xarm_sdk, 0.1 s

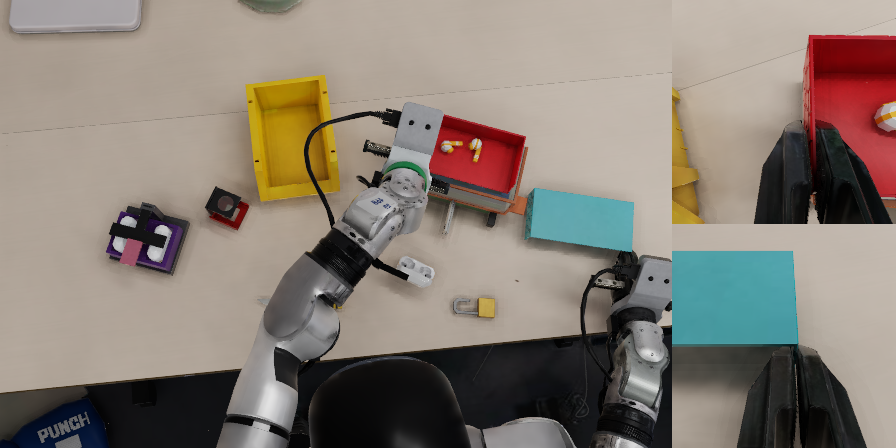R 216 -423 21, 87 -33 -38, -35 -94 1, 3. L 405 -132 115, 68 -32 -66, -44 -90 -2, 3. Camera 92 33 930, 26 -5 -96, -18 -98 0
right.set_servo_cartesian([215.8, -423.1, 21.5, 178.2, -67.7, -18.7])
right.set_gripper_position(31)
left.set_servo_cartesian([405.0, -132.0, 115.4, -178.3, -48.9, -27.6])
left.set_gripper_position(32)

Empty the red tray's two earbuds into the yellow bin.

right.set_servo_cartesian([227.9, -429.9, 37.5, 179.7, -68.0, -21.6])
right.set_gripper_position(0)
left.set_servo_cartesian([406.9, -105.3, 124.1, -180.1, -46.6, -21.9])
left.set_gripper_position(0)
